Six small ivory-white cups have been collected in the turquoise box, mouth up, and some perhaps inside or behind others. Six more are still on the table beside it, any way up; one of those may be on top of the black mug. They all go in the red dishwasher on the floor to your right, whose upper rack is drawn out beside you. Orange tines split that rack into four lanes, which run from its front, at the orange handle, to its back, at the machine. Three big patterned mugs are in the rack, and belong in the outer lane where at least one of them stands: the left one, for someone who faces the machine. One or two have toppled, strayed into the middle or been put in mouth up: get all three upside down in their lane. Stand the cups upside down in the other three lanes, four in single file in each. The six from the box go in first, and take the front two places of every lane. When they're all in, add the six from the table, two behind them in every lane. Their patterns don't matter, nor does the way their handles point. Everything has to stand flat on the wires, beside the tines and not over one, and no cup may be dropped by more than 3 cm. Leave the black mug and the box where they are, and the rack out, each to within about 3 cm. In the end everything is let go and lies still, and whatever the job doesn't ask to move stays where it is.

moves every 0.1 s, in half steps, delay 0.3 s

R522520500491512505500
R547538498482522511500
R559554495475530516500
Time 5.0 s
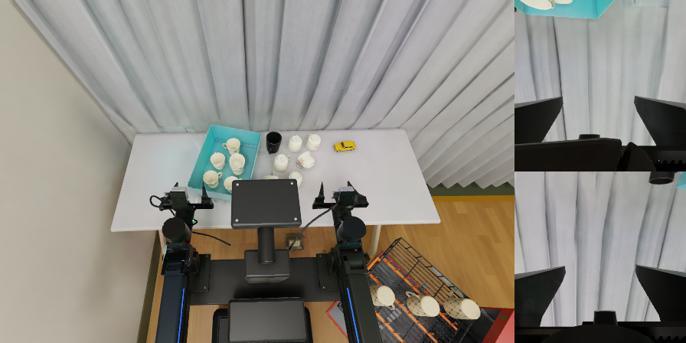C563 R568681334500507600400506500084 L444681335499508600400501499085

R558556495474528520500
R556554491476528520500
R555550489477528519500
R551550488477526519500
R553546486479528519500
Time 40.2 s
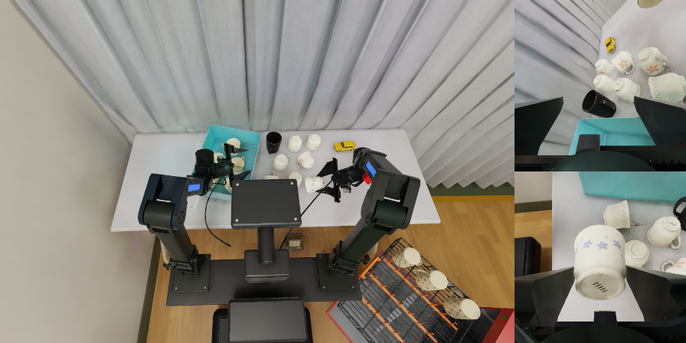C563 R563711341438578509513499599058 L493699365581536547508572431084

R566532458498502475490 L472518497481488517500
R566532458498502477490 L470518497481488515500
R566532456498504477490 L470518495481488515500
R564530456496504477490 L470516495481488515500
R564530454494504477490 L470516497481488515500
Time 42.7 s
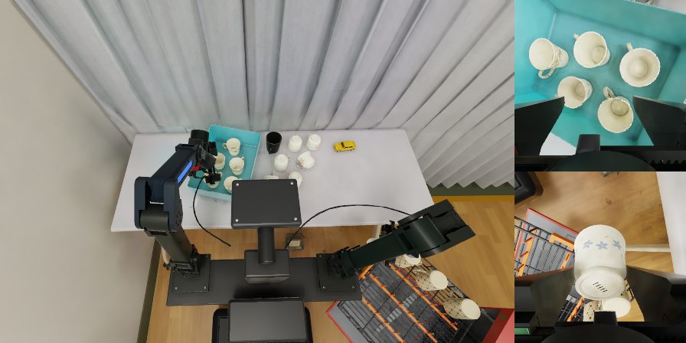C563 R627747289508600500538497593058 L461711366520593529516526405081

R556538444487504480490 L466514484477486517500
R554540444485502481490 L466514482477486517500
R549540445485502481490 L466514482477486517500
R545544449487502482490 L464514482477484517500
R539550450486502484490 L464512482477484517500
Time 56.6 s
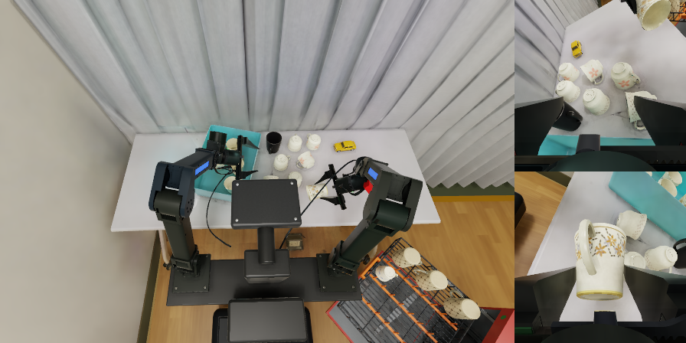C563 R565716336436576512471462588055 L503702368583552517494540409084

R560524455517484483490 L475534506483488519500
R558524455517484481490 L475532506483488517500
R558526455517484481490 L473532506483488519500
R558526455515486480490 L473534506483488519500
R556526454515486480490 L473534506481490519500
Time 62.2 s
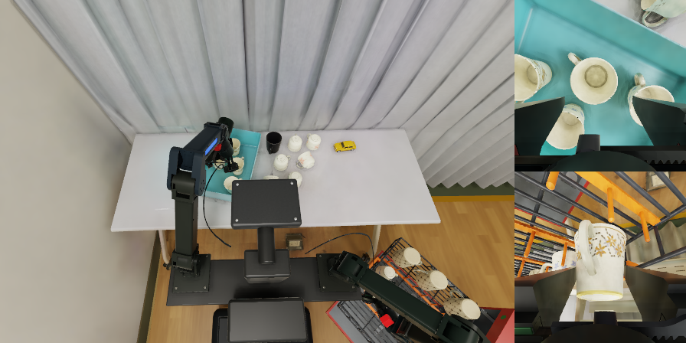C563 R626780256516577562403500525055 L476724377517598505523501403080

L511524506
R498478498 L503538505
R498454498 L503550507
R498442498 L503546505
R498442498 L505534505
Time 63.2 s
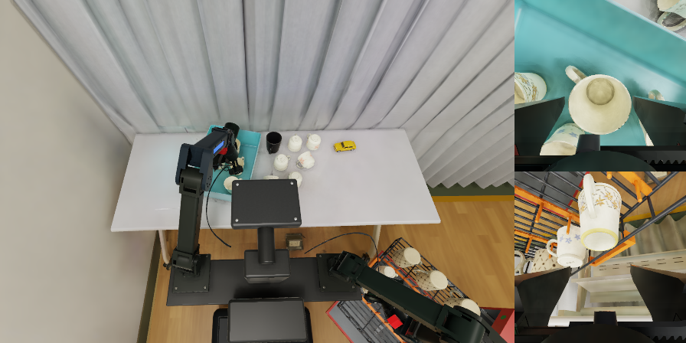C563 R626763258514578562403497525072 L480736380517598504523500403080

R476462547484502534500 L500502502500500500460
R473462554482502538500 L500500502500500500460
R471466552479506539500 L500500502500500500460
R473472544480506533500 L500470502500500498460
R476476535481508527500 L500440502500500498460
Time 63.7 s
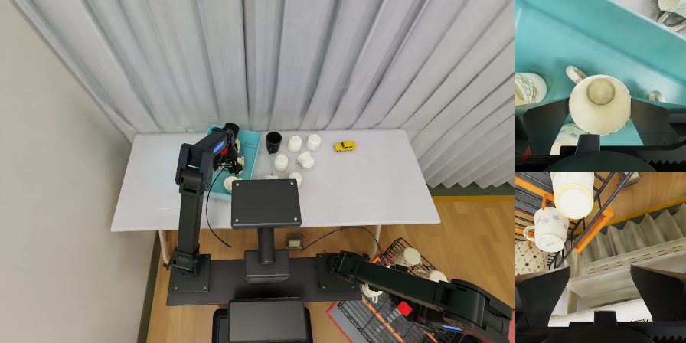C563 R621753269494584554406477524072 L480736381517598504523500403064

R482480525484506522500 L502428502
R480476533482506521505 L511426518512504490490
R473470542482506523505 L520432530517506481490
R481478529487504518500 L518452525515506484490
R481478527485506518500 L521454532519508481490
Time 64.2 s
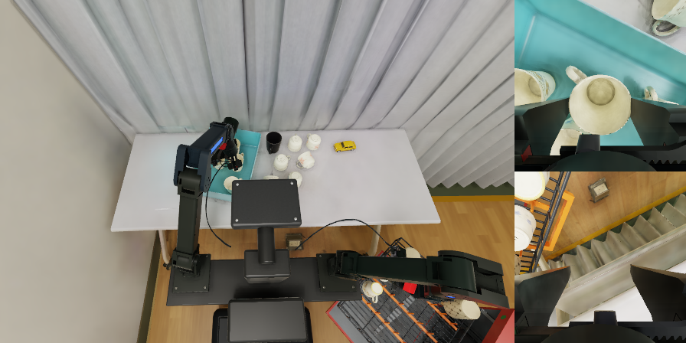C563 R616748278479587546412463530074 L480726382518598506523502403064

R478470537483506519500 L524452538524512478490
R472462550482506521500 L531444544529516472490
R468460549482508521500 L533444546529516472490
R470460550482508521500 L534448542529518472490
R470458550485508520500 L536448540529520472490
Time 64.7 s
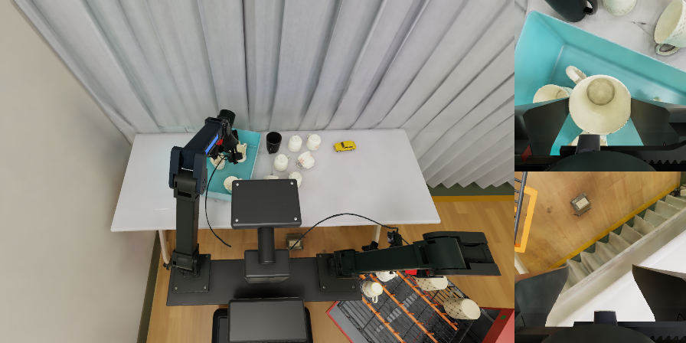C563 R609741289465586537420452536076 L484716389533593518518513402064

R466458549485508518505 L539446537531520473490
R464460549485508518505 L539448535530522475490
R464460549485508516500 L542452529528524474490
R462460548485508516500 L544458525527526474490
R460462548486506514500 L548468518525528472490
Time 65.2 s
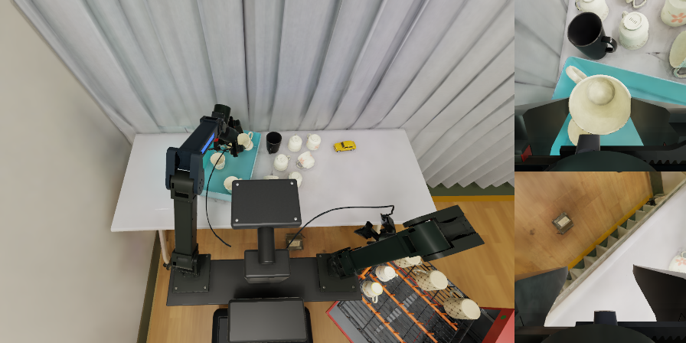C563 R600731301452583527430445545080 L491708397552581529510528405064

R458464548486506514500 L551476512523530473490
R456464546484506512500 L554484503521532473490
R454464545484508512500 L556490495519534473490
R454464545486508512500 L561496484517536472490
R454464545486508512500 L560502477517536472490
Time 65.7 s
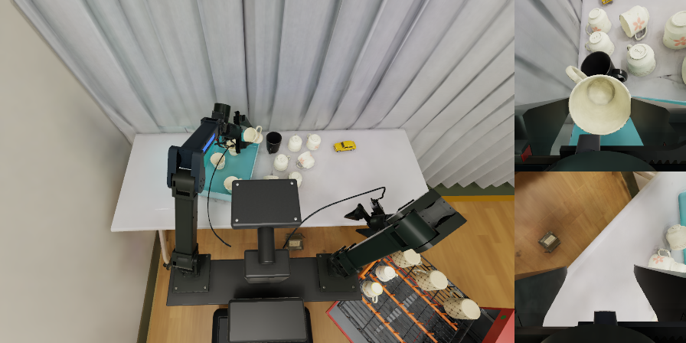C563 R588722311442579518439442554080 L500706400570566528499540408064

R454464545486508510500 L558502467518532475490
R452462545484508510500 L553500458518530475490
R454462547484508510500 L543486450524524478490
R456462548486508510500 L531474446530520480490
R458460548486508510500 L519458446533512485490
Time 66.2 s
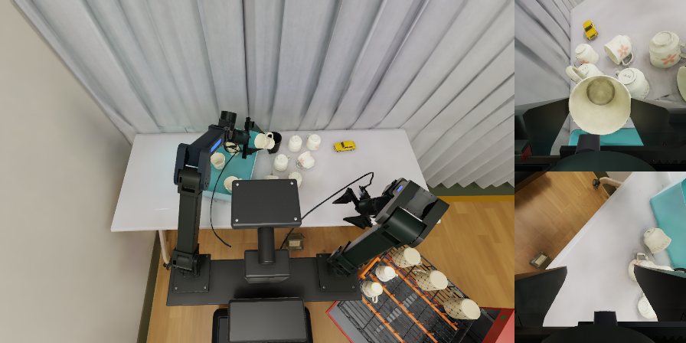C563 R575714321434574511447443563080 L512711393584552515486548413064

R457458550486508510500 L513446447537506486490
R457460550486508510500 L510448449537504486490
R458460548486508510500 L508452451537502486490
R458460548486508510500 L504452450537502486490
R457460550486508510500 L504450450537502486490
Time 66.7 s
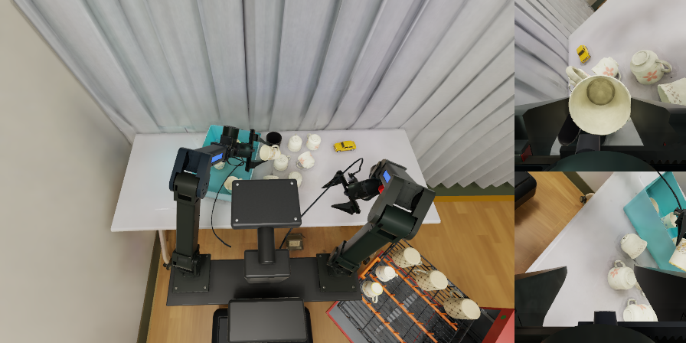C563 R564705332427568506456446572080 L515708378589542518485563424064

R455460550486508510500 L512452449537506482490
R454460547486508510500 L519456446536510479490
R454462545487508508500 L519458444534512479490
R473478530491506505500 L514460466527510486490
R474484524493504503500 L515462470524510488490
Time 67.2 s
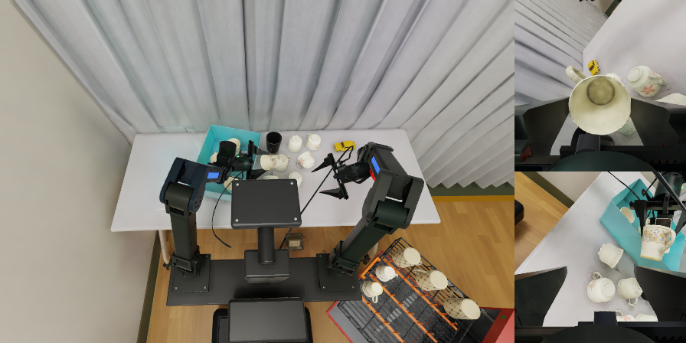C563 R551694344421561502466452581080 L516704363593528525492580440064

R472484526493504503500 L518466466524508488490
R467482529495502503500 L520470463522510489490
R480488523 L514470476520508491490
R483496517500502500500 L509470483519504493490
R483500516 L509472483517504493490
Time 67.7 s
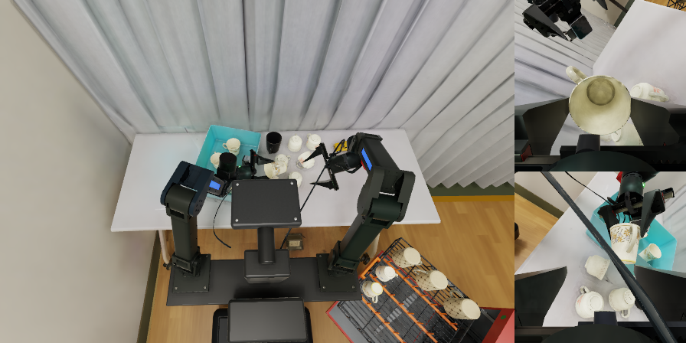C563 R544690349418557501470456585080 L519701355595520523494586449064

R483500516502500500500 L511472482517504495490
R486502514 L509474483515504494490
R488502514502502498500 L508474485515504494490
R488500514502502498500 L508476487515504494490
R488500514 L508474485515502494490
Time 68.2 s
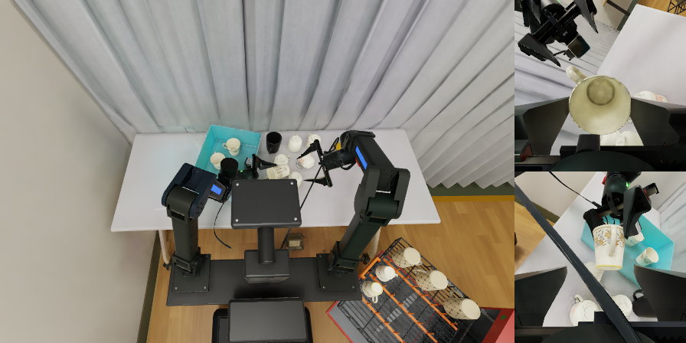C563 R540690350417555500472458586080 L521699352596517523495589454064

R490500511 L506476489515502494490
R496500510 L505476495513504494490
R501500508 L502478498511504496490
R501500508 L502480498509504495490
R501500508 L503482496509504495490
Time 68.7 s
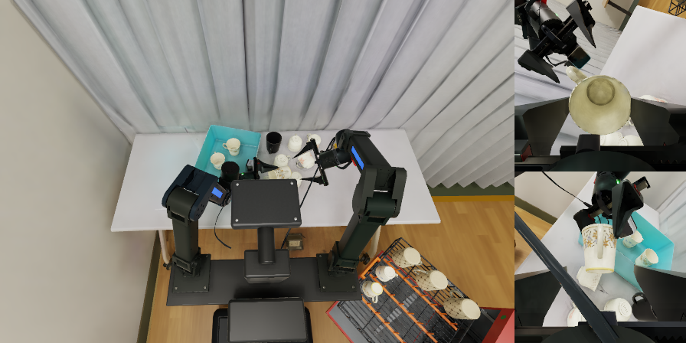C563 R537690352416555500473459587080 L522698350596515524496590458064

R501500506 L503480496509504495490
R501500504 L503484496507504497490
L500490498
L500494500
hold
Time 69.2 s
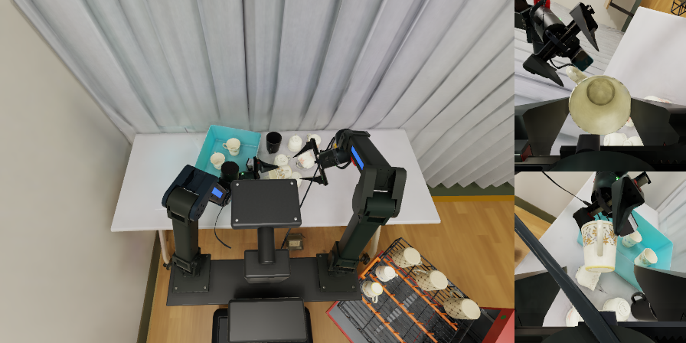C563 R537690352417555501473458586080 L522697349596513523497591460064

hold
hold
hold
hold
hold
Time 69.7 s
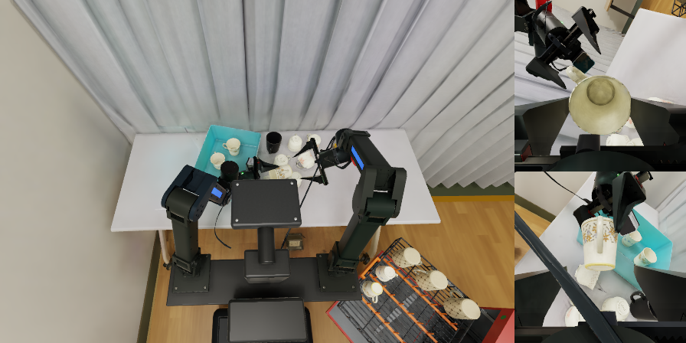C563 R538690352417556501472457586080 L522696349597513523497592461064

R477516502
R455532503
R443542503
R444542505
R458532507
R471522505
R487512504
R496508501
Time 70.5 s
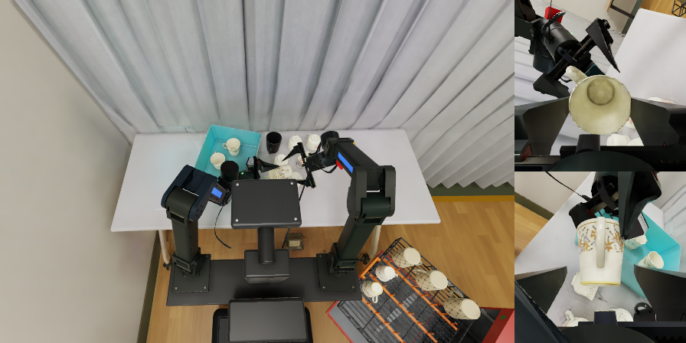C563 R526698353418557500471457586080 L522696349597513523497592461064

R500504500498500502460
R498504498498500502460
R498504498498500502460
R498502500499500504460
R498502500499500504460
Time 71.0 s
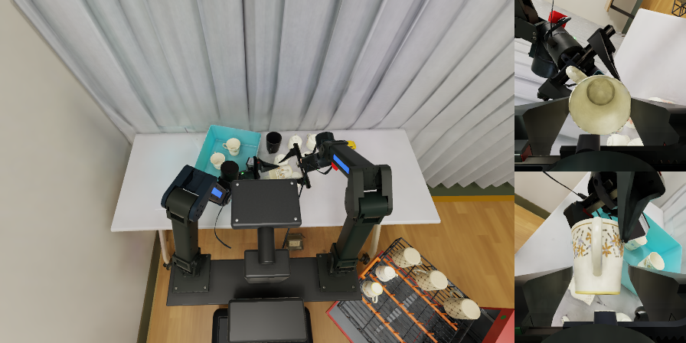C563 R524700353418557501472458586054 L522696350596513523497592461064

R498500500500500502460
L500500498500500500522
L500500498500500500522
L473498492500500500518
L443500487
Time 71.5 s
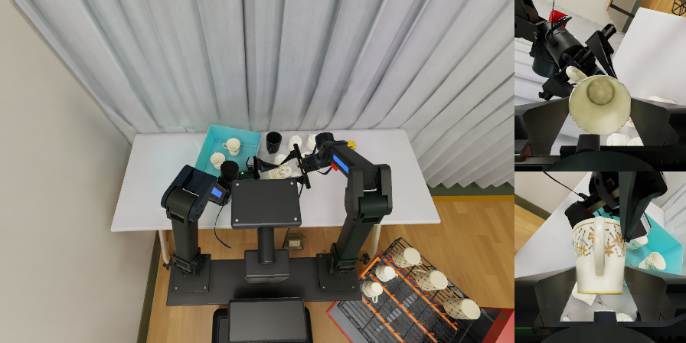C563 R524700353417556501472458586054 L522696349597512523497592462074

R526504490502498498490 L437500492
R554510480507498497490 L448504496499496504500
R570522471511498492490 L463512506499494506500
R566530468516494486490 L472518522501490506500
R562532469519492485490 L475520528501488508500
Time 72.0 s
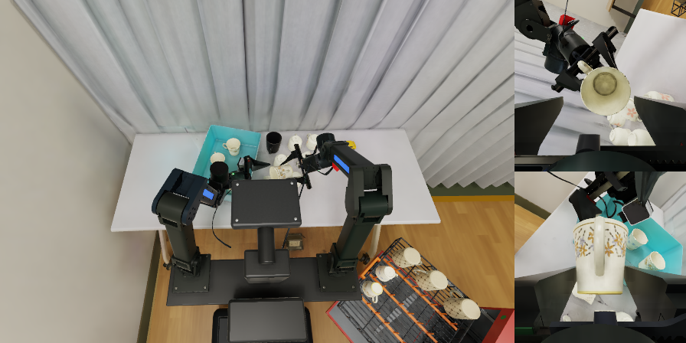C563 R530702351418557502472456586054 L511694348596512524498593463084

R562536468519492483490 L480522533503488509500
R563538464519492481490 L486524538502486511500
R561538463519490481490 L487524540502486511500
R560536465519490481490 L487524540502486511500
R561536463520490479490 L489526541500486512500
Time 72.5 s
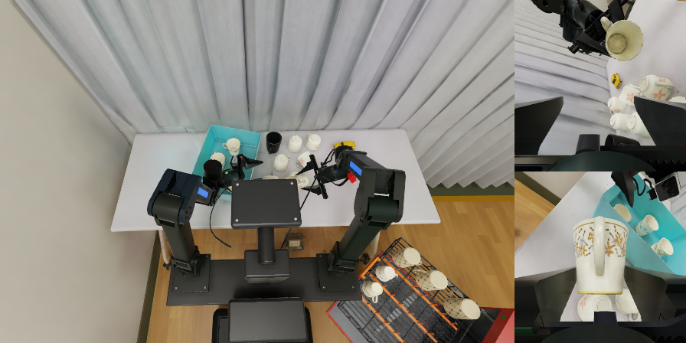C563 R545710343423564507465449579054 L507697354594516531496594466084

R559538463520488479490 L489526541500488512500
R561536461520488479490 L487526540500488514500
R561536461520488479490 L487526540499488516500
R561534461520488479490 L487526540499488516500
R563532462518488479490 L486526538497490518500
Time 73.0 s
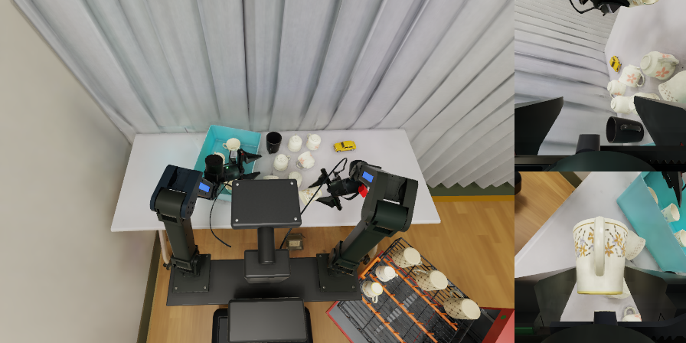C563 R557717336431571512455444570054 L505700362590521538492594468084

R565530460518488479490 L482524538495490519500
R565528460518488479490 L482522536495492519500
R565526460518488479490 L481522531495492519500
R565524460516488478490 L479520527495494521500
R559522463513488480490 L480520523493494519500
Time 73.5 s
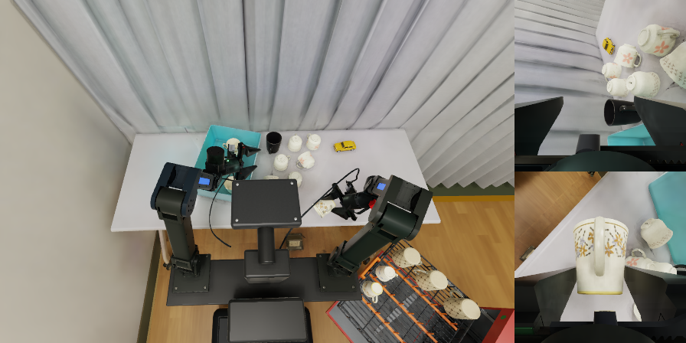C563 R572724327440578519444442560054 L503702371585531543482593468084

R559522461513488482490 L480520521493494521500
R560522457515490482490 L479520519492494523500
R558520457513490482490 L477520517491496521500
R554520454513490480490 L477524515490496523500
R556520452513490480490 L476530512490494525500
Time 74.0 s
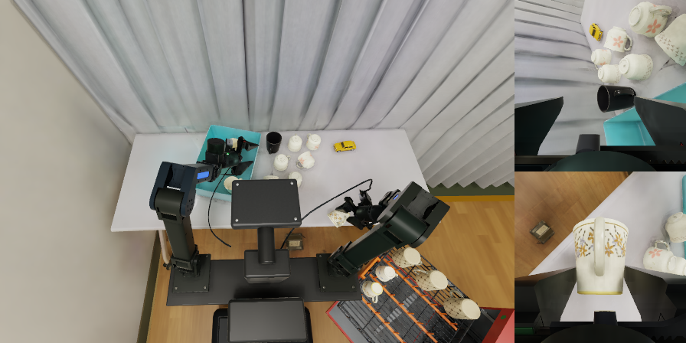C563 R587729319450582528435443550054 L500704377578544544471589465084

R557520448513490480490 L476536512490494527500
R555518446514490478490 L476540510488496526500
R552518444512490478490 L476542508490496527500
R549518445512490478490 L475544504490496527500
R546518443511490480490 L475544504490496527500
